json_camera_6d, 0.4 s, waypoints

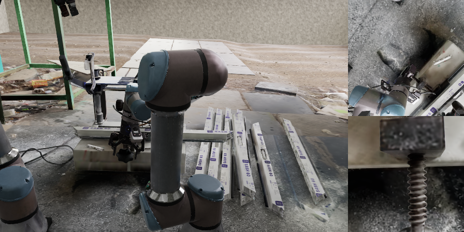R -211 176 1240, -19 93 32, 98 19 4, 87. L -351 -340 981, 23 86 45, -60 -24 76, 87. Camera 772, 1 -93 -37
{"right": {"position": [-0.211, 0.176, 1.240], "rotation": [0.027, -0.320, 0.947, 0.981, 0.192, 0.037], "gripper": 0.087}, "left": {"position": [-0.351, -0.340, 0.981], "rotation": [-0.764, 0.450, -0.463, -0.602, -0.237, 0.762], "gripper": 0.087}}

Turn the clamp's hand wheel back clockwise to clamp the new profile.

{"right": {"position": [-0.195, 0.095, 1.213], "rotation": [0.026, -0.323, 0.946, 0.981, 0.192, 0.038], "gripper": 0.088}, "left": {"position": [-0.350, -0.340, 0.982], "rotation": [-0.766, 0.447, -0.462, -0.599, -0.233, 0.766], "gripper": 0.088}}
